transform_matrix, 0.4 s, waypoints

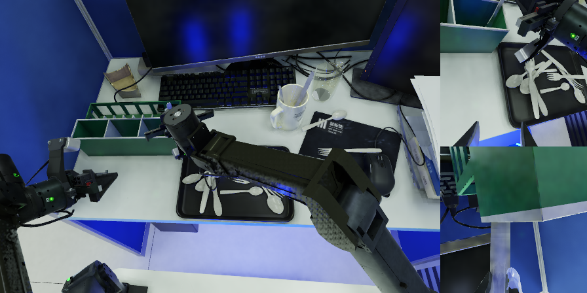R 423 212 150, 78 52 -36, -50 85 15, 9. L 212 299 206, 62 -47 -63, -18 -87 47, 31. Camera -2 3 723, 49 11 -87, 7 -99 -9
right matrix: -0.384 -0.500 0.776 0.423 -0.061 0.853 0.519 0.212 -0.921 0.152 -0.358 0.150; gripper: 0.009
left matrix: 0.762 -0.175 0.623 0.212 0.182 -0.866 -0.466 0.299 0.621 0.469 -0.628 0.206; gripper: 0.031

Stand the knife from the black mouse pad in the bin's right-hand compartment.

right matrix: -0.376 -0.509 0.774 0.423 -0.040 0.844 0.535 0.215 -0.926 0.170 -0.338 0.138; gripper: 0.000
left matrix: 0.761 -0.176 0.624 0.212 0.181 -0.866 -0.465 0.299 0.622 0.468 -0.628 0.206; gripper: 0.030
